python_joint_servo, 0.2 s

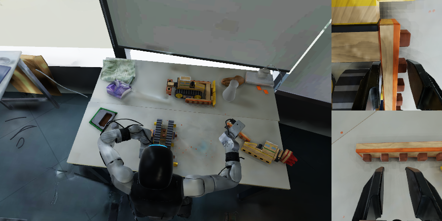R joints -31 -68 16 16 106 31 -48, 344 -391 60, 55 -46 -70, -68 -73 -5, 24. L joints -85 53 -89 -8 15 -30 -69, 235 83 22, -2 -1 -100, 9 100 -1, 27. Camera -153 -39 1107, 51 3 -86, 7 -100 0
right.servo_j([-0.539, -1.183, 0.274, 0.279, 1.857, 0.541, -0.834])
right.gripper.move(0.024)
left.servo_j([-1.482, 0.927, -1.559, -0.139, 0.256, -0.527, -1.202])
left.gripper.move(0.027)

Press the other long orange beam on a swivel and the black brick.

right.servo_j([-0.534, -1.187, 0.307, 0.322, 1.828, 0.570, -0.810])
left.gripper.move(0.000)
